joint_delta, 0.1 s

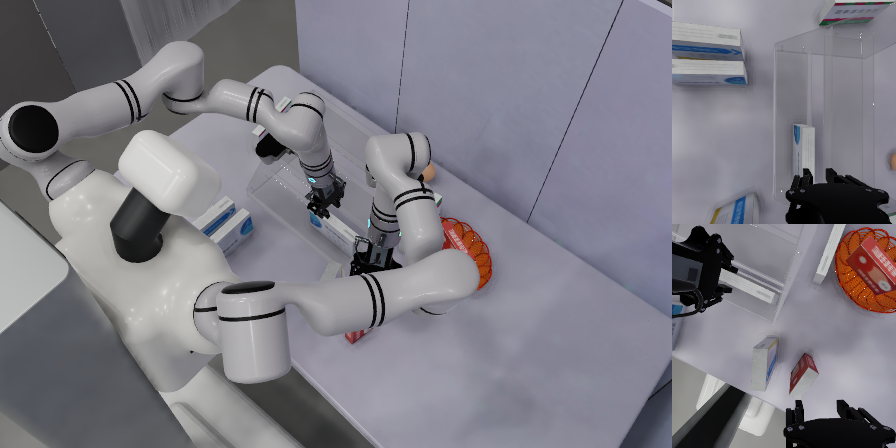R joints 58 82 -117 -85 -99 -107 209, 280 -202 191, -19 -3 -98, 40 -91 -5, 47. L joints -86 -107 134 55 113 80 26, 385 -8 129, 16 -2 -99, 99 -4 16, 25. Camera -189 -528 1315, 40 35 -85, 65 -76 -1

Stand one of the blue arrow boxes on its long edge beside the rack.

R500500500500500500500501 L528526507556491508542512
